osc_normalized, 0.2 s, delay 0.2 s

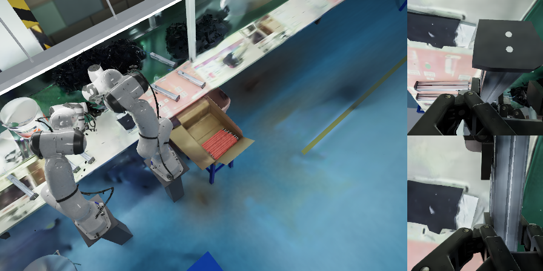R 514 -213 133, -1 7 -100, 98 20 0, 31. L 511 -148 154, 15 -69 -70, 98 20 2, 63. Camera -677 -28 1675, 34 -30 -89, -64 -76 1

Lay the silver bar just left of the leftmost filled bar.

[-0.028, -0.147, -0.018, -0.005, -0.006, 0.179, 1.00, -0.027, 0.133, 0.055, 0.027, 0.003, -0.074, -0.79]
